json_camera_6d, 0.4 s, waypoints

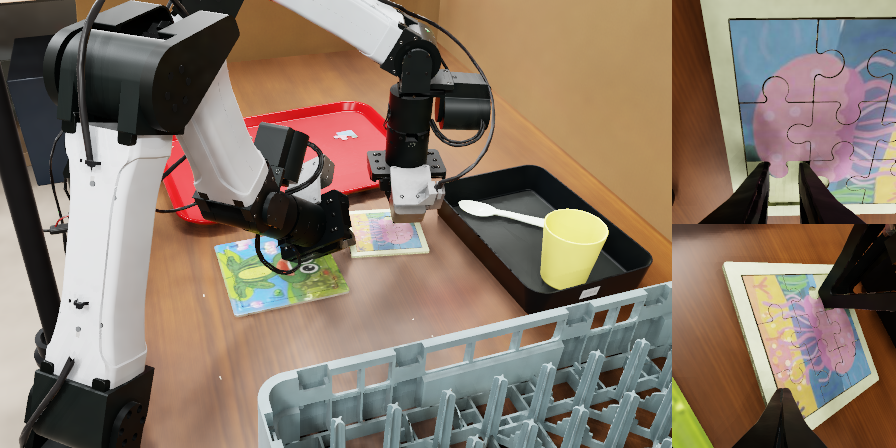R 18 20 927, 59 21 78, 80 -32 -52, 0. L 95 -16 982, -1 82 58, -100 4 -8, 17. Camera 570, 0 -82 -58
{"right": {"position": [0.018, 0.020, 0.927], "rotation": [-0.140, -0.925, 0.354, 0.795, -0.318, -0.516], "gripper": 0.000}, "left": {"position": [0.095, -0.016, 0.982], "rotation": [0.093, 0.576, -0.812, -0.996, 0.043, -0.083], "gripper": 0.017}}

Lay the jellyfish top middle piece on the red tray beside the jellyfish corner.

{"right": {"position": [0.018, 0.026, 0.930], "rotation": [-0.135, -0.917, 0.375, 0.803, -0.323, -0.501], "gripper": 0.000}, "left": {"position": [0.096, -0.015, 0.984], "rotation": [0.101, 0.576, -0.811, -0.995, 0.047, -0.090], "gripper": 0.001}}
